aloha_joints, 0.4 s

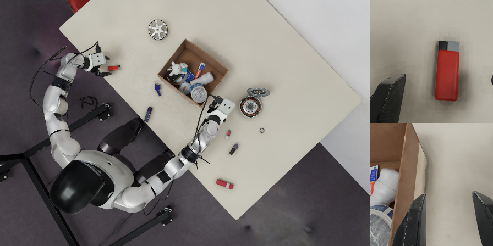R joints -65 -25 -4 47 20 50 10, 496 -188 130, 84 14 -53, 9 -99 -12, 38. L joints -44 64 -37 48 -29 13 -64, 337 296 39, 43 -45 -78, -71 -71 1, 63. Camera 295 -150 1186, 4 3 -100, 60 -80 0
[-0.766, 1.118, -0.652, 0.837, -0.511, 0.232, -1.118, 0.76, -1.139, -0.440, -0.065, 0.828, 0.345, 0.881, 0.168, 0.46]

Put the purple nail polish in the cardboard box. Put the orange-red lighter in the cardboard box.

[-0.782, 1.081, -0.667, 0.884, -0.486, 0.194, -1.118, 0.75, -1.055, -0.580, -0.036, 0.759, 0.357, 0.968, 0.310, 0.56]
